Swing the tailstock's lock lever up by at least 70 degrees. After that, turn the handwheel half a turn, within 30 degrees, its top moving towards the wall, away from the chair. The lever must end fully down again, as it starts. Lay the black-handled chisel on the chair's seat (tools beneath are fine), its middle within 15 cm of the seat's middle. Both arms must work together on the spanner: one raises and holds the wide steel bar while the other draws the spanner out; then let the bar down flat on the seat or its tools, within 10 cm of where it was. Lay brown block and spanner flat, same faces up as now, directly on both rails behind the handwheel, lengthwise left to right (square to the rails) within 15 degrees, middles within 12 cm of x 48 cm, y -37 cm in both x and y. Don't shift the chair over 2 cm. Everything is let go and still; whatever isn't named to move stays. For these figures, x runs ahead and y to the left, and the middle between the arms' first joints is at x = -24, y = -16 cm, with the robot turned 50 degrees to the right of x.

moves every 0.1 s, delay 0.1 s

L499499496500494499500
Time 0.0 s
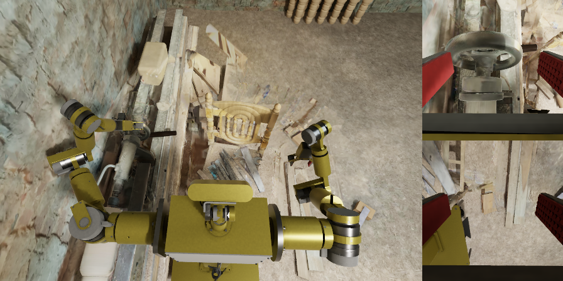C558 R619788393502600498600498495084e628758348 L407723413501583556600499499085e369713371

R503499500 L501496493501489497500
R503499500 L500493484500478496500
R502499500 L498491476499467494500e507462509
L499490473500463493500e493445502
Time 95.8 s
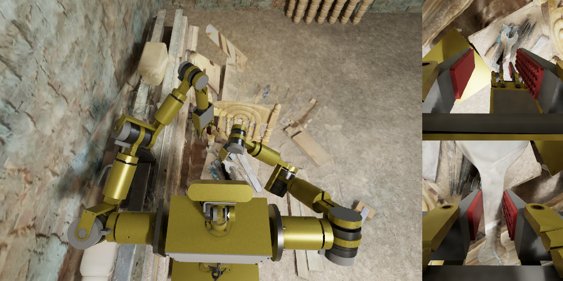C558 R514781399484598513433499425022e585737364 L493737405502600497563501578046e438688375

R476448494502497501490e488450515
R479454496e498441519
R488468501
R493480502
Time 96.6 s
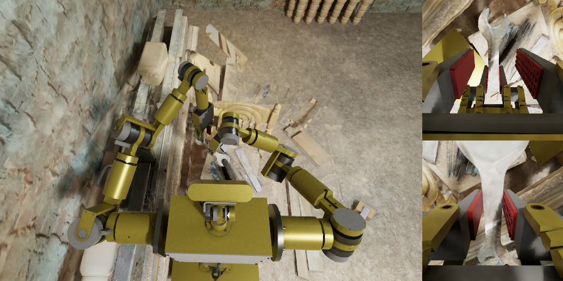C558 R503757397482597515436500423022e579714370 L493737405502600497563501578046e438689375

L501509499
L503517497
L504525495
L504530495501500499500
L502527497
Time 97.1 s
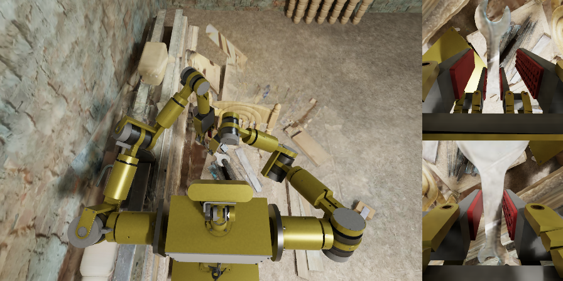C558 R503757397482597515436500423022e579714370 L495746404503600498563500578046e436695376

L501523498
L501518499
L500515499
L500508499499500500460
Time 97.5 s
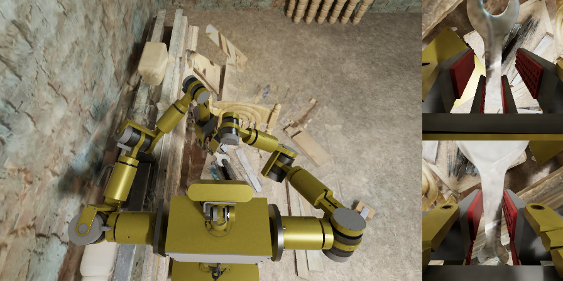C558 R503757397482597515436500423022e579714370 L495754403503600498563500578046e434702377

L499503500499500500460
L500500500500500500466
L500500500500500500476
L500500500500500500476
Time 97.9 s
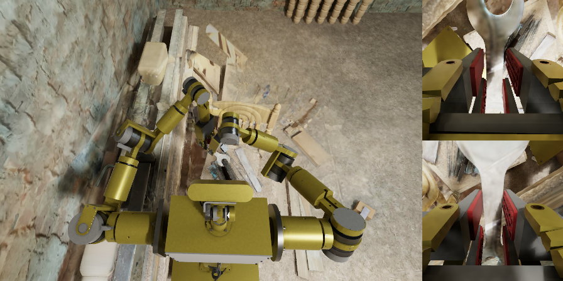C558 R504757397482597515436500423022e579714370 L495755403503600498563500578025e434703377

L500500500500500500476
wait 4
R500500500500500500523
R500500500500500500523
R500500500500500500522
R500500500500501500507
hold
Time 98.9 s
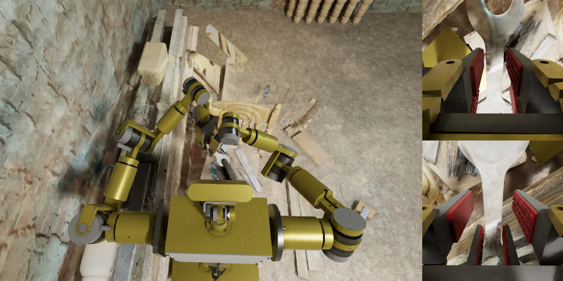C558 R504757397482597515436500423044e579714370 L494755403502600498563500578025e434703377

hold
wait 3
R501494499 L494505505
R502487498 L489510509
R507481497 L476514521500497499490
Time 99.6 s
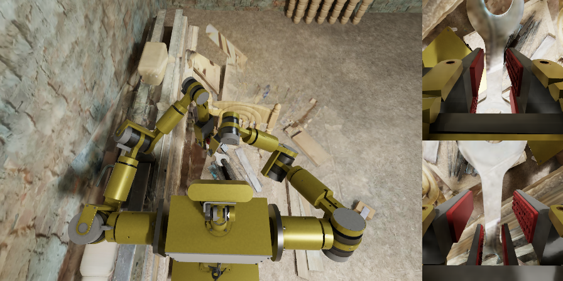C558 R504755396482597515435500424044e580711371 L492757405503600498563500578025e431704378

R511477496e512479507 L465517532500494498490
R521484495e523486509 L457513540500489497490
R532493497 L455507543500486496490
R537500496 L455504545500486495490
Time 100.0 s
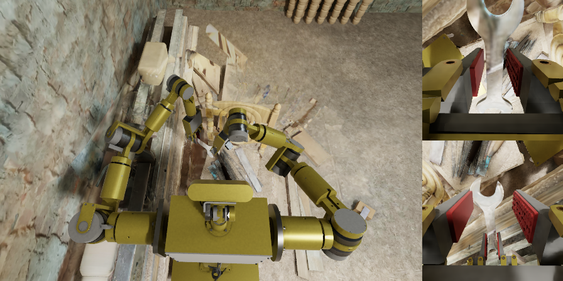C558 R512748394482597515436500423044e587708373 L476762421507600499552497586025e420707380

R540503495 L455504545500485495490
R538504496e535510505 L454504544500485495490
R535504496e532508503 L454504543500486495490
R525502498 L452505539500486496490
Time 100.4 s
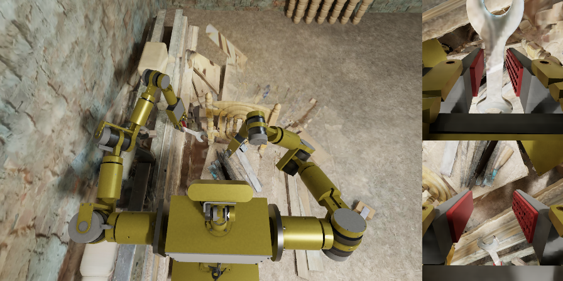C558 R526749391482597515436500423044e597711375 L460765438514599500535495594025e410707381

R515502499 L451505534500486496490
R507501499 L448507526500487496490
R502500500 L445508521500488496490
L442511514500490496490
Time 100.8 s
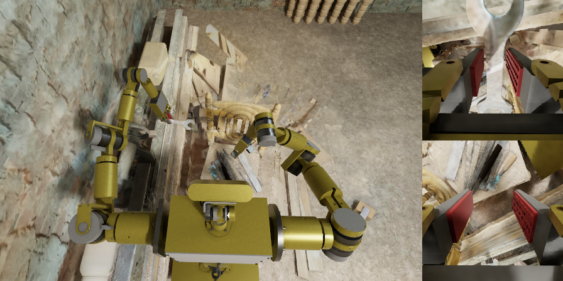C558 R531749391482597515436500423044e603713375 L437767453520598504513493599025e400706381

L440512509500491497490
L438513505500491497490
L438513502500491497490
L443520501500492497490
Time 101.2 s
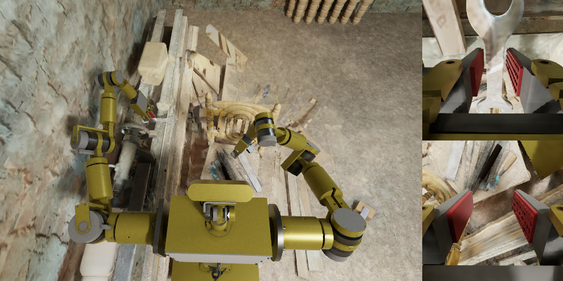C558 R531749391482597515436500423044e603713375 L414772456523597507502492600025e389708379

L449526501500494498490
L469526500499496499490e494509496
L489524500
L499518500
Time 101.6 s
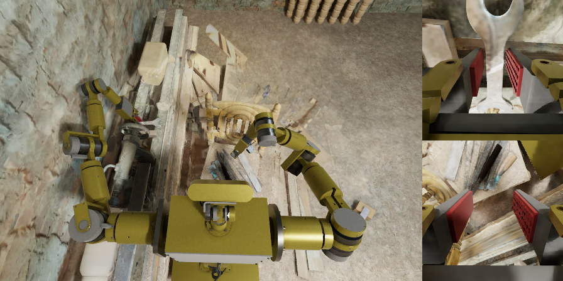C558 R531749391482597515436500423044e603713375 L397783457525596509493493600025e381712377

L500513499
L500506499
hold
hold
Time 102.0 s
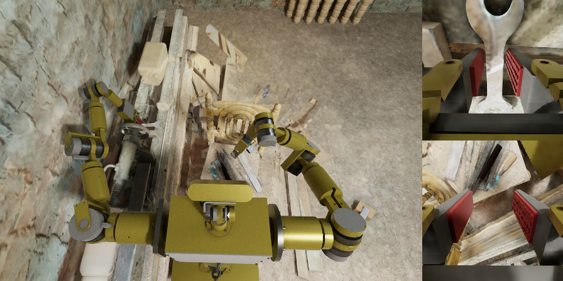C558 R531749391482597515436500423044e603713375 L397786457525596508494493600025e381714376

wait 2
L500500500500500500518
L500500500500500500518
L501500500500500500517
L500500500500500500507
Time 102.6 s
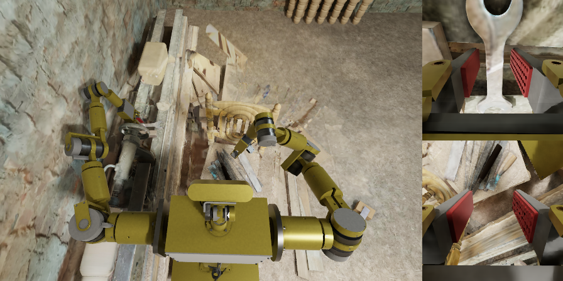C558 R531749391482597515436500423044e603713375 L397786457525596508494493600040e381714376

hold
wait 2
L500492500
L500484500
L506469500
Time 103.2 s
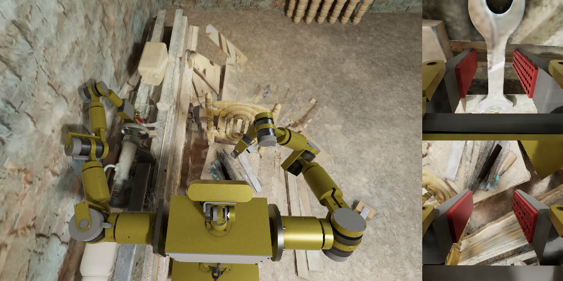C558 R531749391482597515436500423044e603713375 L397785456526596508494494600041e381713376

L512458498
L528458495
L541463492
L540470492
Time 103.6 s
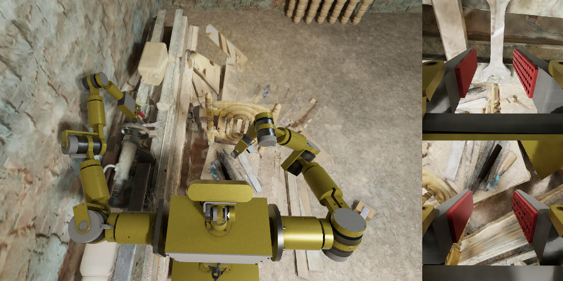C558 R531749391482597515436500423044e603713375 L405769454525596508493494600041e382709377

L535475493
L524484495
L515490497
L507495499
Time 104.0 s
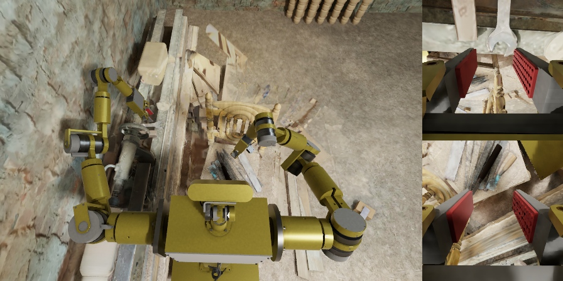C558 R531749391482597515436500423044e603713375 L418760451525596508493493600041e384707378

L502499500
hold
hold
hold
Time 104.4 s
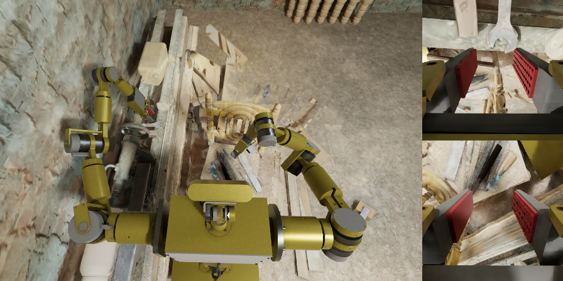C558 R531749391482597515436500423044e603713375 L419759451525596508493493600041e385707378

hold
hold
hold
hold
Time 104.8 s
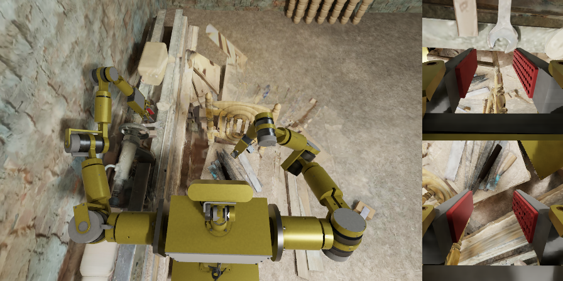C558 R531749391482597515436500423044e603713375 L419759451525596508493493600041e385707378

hold
hold
hold
hold
